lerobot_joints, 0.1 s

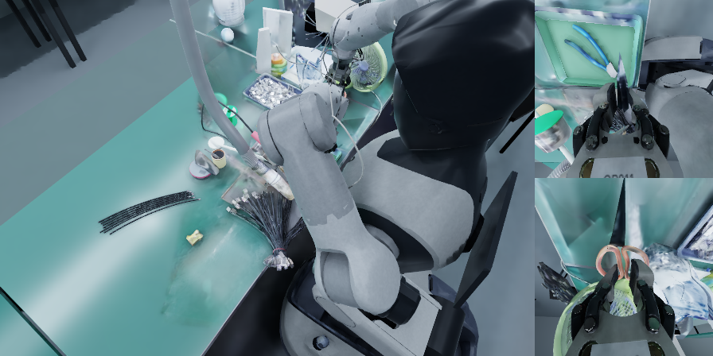R joints -123 72 65 -93 -53 -37 -34, 379 -465 83, 0 1 -100, 98 19 0, 18. L joints 136 103 -150 -94 -45 -8 -42, 266 -152 116, 1 -21 -98, -100 -5 0, 19. Camera 18 494 950, 33 -46 -83, -82 -57 -1
{"right_j1.pos": -123.4, "right_j2.pos": 72.4, "right_j3.pos": 64.6, "right_j4.pos": -92.9, "right_j5.pos": -53.5, "right_j6.pos": -36.9, "right_j7.pos": -34.4, "right_grip.pos": 14, "left_j1.pos": 135.7, "left_j2.pos": 103.1, "left_j3.pos": -150.4, "left_j4.pos": -94.5, "left_j5.pos": -45.1, "left_j6.pos": -8.3, "left_j7.pos": -42.1, "left_grip.pos": 15}

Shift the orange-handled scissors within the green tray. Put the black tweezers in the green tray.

{"right_j1.pos": -123.7, "right_j2.pos": 73.0, "right_j3.pos": 64.1, "right_j4.pos": -92.9, "right_j5.pos": -53.4, "right_j6.pos": -36.7, "right_j7.pos": -34.7, "right_grip.pos": 0, "left_j1.pos": 141.3, "left_j2.pos": 105.9, "left_j3.pos": -150.8, "left_j4.pos": -91.0, "left_j5.pos": -40.7, "left_j6.pos": -7.3, "left_j7.pos": -42.1, "left_grip.pos": 0}
